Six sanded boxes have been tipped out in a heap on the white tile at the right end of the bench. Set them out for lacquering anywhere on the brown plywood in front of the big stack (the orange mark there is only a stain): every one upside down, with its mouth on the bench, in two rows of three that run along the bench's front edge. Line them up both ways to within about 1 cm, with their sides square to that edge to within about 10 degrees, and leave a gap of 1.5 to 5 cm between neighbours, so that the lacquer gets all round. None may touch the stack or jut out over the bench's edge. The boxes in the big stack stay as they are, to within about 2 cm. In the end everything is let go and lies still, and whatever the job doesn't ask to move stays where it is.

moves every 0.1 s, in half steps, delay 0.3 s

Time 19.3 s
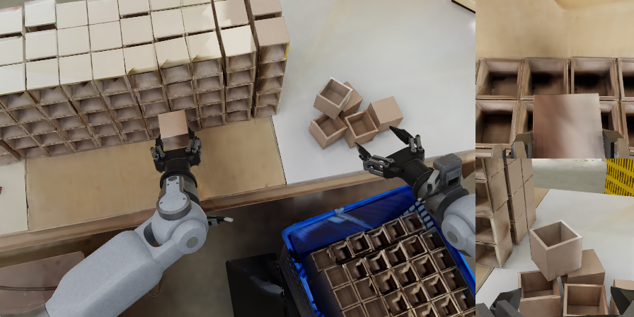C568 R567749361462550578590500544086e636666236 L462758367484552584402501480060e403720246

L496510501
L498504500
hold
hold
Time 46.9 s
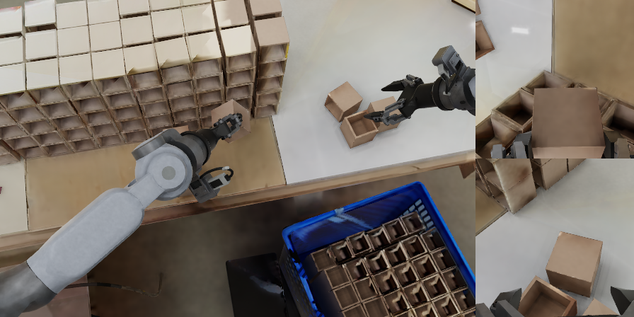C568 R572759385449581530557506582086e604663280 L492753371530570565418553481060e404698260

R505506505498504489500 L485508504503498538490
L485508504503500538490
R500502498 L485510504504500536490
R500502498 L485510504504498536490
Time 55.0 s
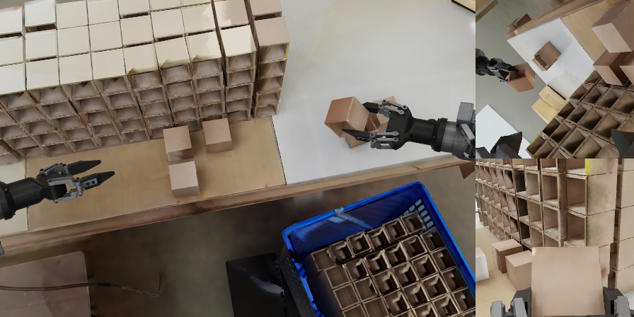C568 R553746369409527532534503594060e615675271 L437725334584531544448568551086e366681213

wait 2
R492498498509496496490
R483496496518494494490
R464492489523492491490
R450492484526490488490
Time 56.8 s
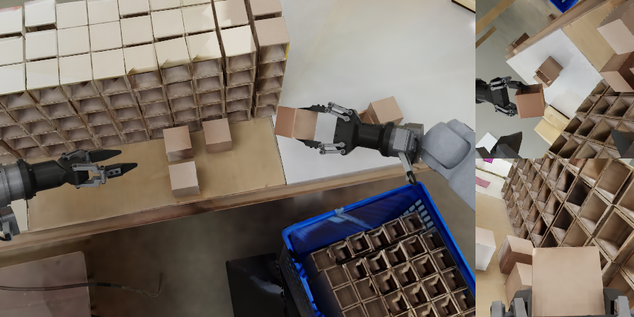C568 R522740361410532531511449585060e617666269 L451724339585540535447564556086e370677225

R443488480518490492490 L562500523497510512500
R444486484520492493490 L561500527497510512500
R446486485520492493490e497506503 L562502525497510512500
R452490484518492492490e500508502 L563502528499510512500e545464560
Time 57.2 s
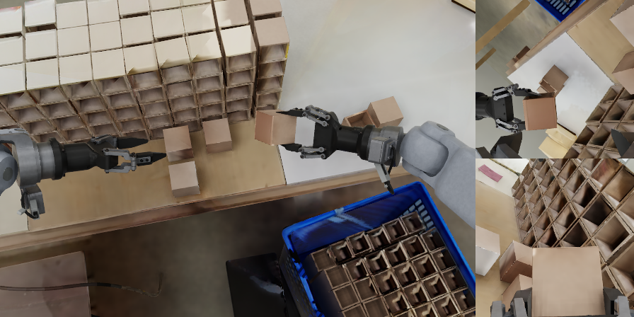C568 R512739359411533531504437577060e617667269 L463724344584547529446560559086e376673236

R460490488518492492490 L564504526499510512500e549458561
R465492490518492492490 L560506525499510512500
R471492491518494494490 L558512524497510512500
R479494493518494494490 L560518525497510514500
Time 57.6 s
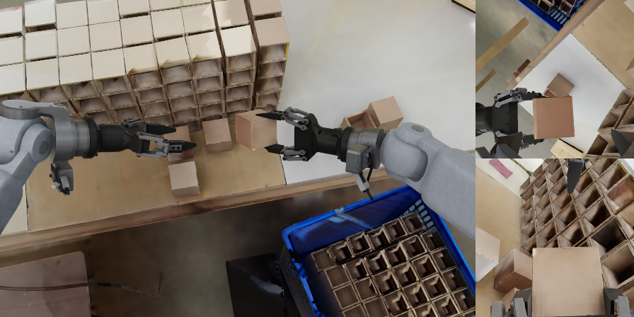C568 R503737357411534531496426567060e616667270 L477724349582553522446557562086e384669248

R483496494514494495490 L551514520497508512500e559462547
R490496498507498498490 L544522515499504506500e549466536
R496498499 L534538514501502506500
L533542508
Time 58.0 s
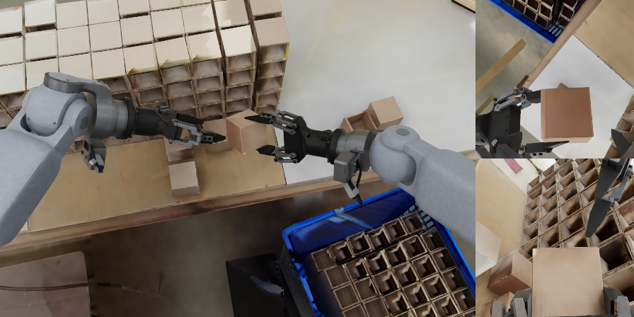C568 R499736356411534531489419558060e616666270 L491726353579559515447555565086e395665259

L534534506
L525526506e525490514
L522522503e523484514
Re505510497 L512520503
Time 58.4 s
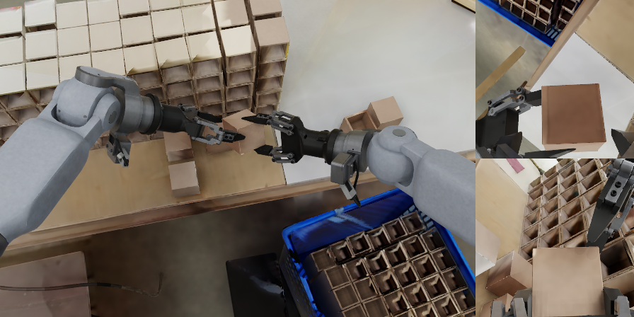C568 R499736356411534532489419557060e616666271 L497732355578561514446553566086e403662264

Re505512497 L509516504
L506510501500500500460
L500508498500500500460e506492501
L498504500500498500469e504490501
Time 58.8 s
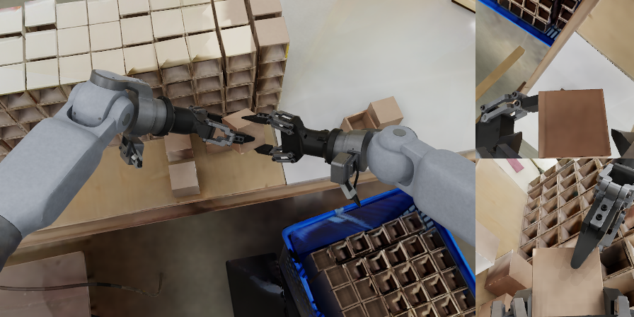C568 R499735356411534532489418557060e616667270 L501734356578561514447553566086e406661266

L505500495498500501485
L505500495498502500485
L505500495500502500485
R500500500500500500521 L505500495
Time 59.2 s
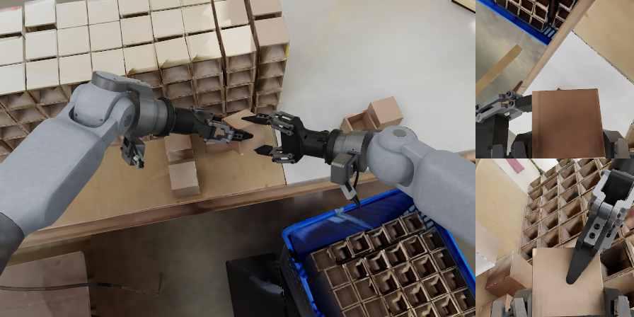C568 R498736355411534532489419557060e616667270 L501735357577562515446552565060e407661267

R500500500500500500521 L505500495
R500498502500500500517
R500500500500500500505 L495500505
L495500505
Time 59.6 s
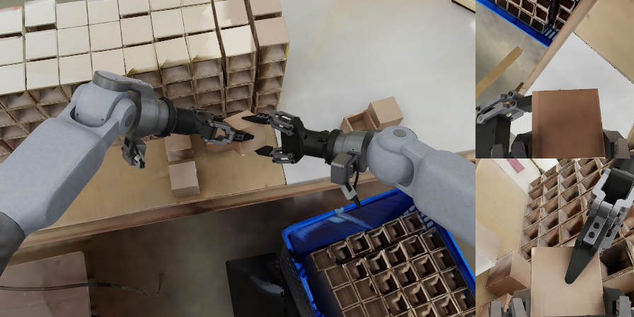C568 R498735356411534532489419557076e616668270 L502736355578561514447553566060e407661267

L495500503
hold
R520492493
R541484485
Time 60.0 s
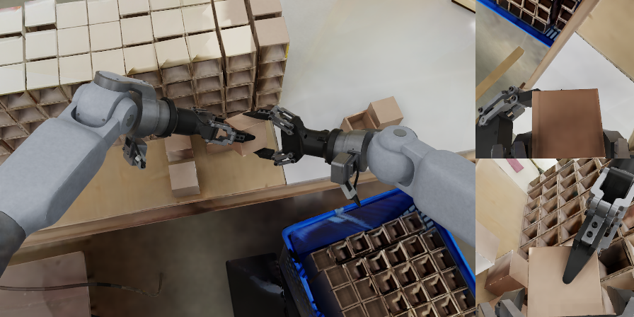C568 R499735356411534532489419557080e617667269 L502735356578561514446553566060e408661267

R561482484499500496500
R564484481498500491500
R546484488499502494500 Le510482502
R547500503498502489506 L498506500501492502490e497474495
R559516512496502483506 L495512495504488507490
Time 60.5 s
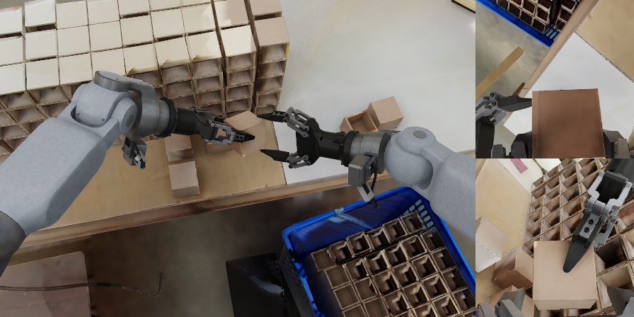C568 R509732353413537531487419557080e621666264 L502735356578561514446553566060e407660267

R571516523496506481505 L497512487505488505490
R567518529496506481500 L497514489507484506490
R565522530496504481500 L499516487509480506490
R568524535496504481500 L500516484507482506490
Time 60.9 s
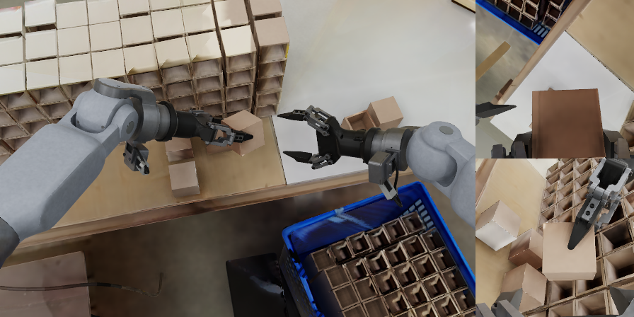C568 R520734354417546532479422559085e624664259 L500737357574564522439548563060e405657265

R542516521497502487500 L504510484503490503490
R542516522497504487500 L501510488505488503490
R554524525496504481500 L494514492509480506490
R560524531496504481500 L496518485507480506490
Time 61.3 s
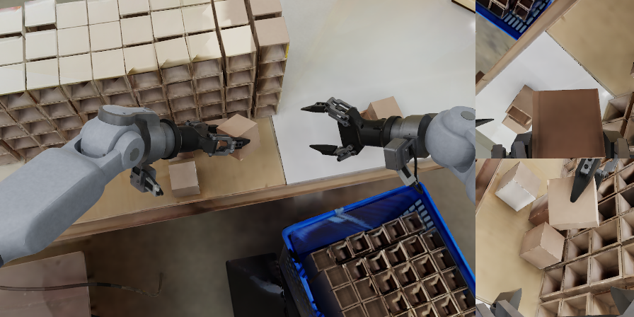C568 R531738360425557533472427562086e624662259 L498741355567566534429542557060e399656261

R555522528495504476500 L496522481508478508490
R555524528495506470500 L492526484512472511490
R549518526495506470500 L495532476510470511490
R546518523495506470500 L494534474510470511490
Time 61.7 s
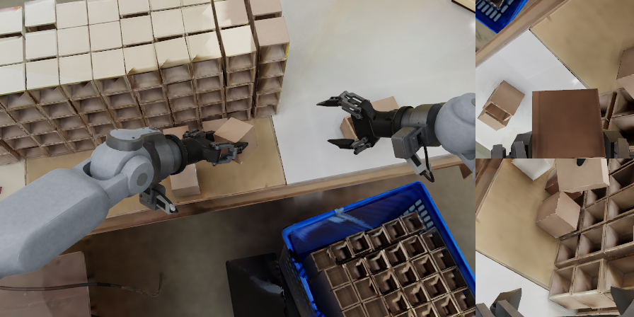C568 R542743364435568532463434565086e622660262 L495744356555566550418533547060e397656259

R546518521495506470500 L495536476510470511490
R542516521495504470500 L497536477509470513490
R542516521495504470500 L499534479509470513490
R542514521495506470500 L501530480510470511490
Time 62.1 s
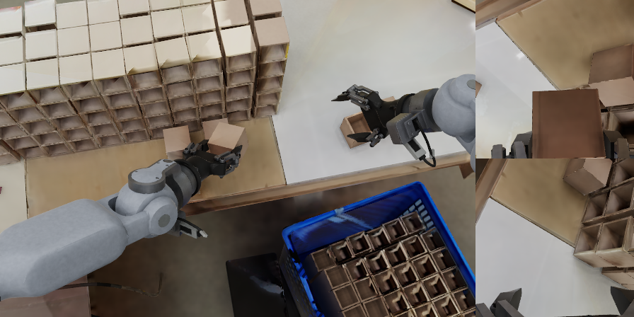C568 R551747369453582532452446569086e618657266 L492748354535564568407521529060e398657260

R539514518493506469500 L498528481509470513490
R531512516493504469500 L498526483511470513490
R527510515495504470500 L499524487511470513490
R526508510495506470500 L497528489509470513490e562556532
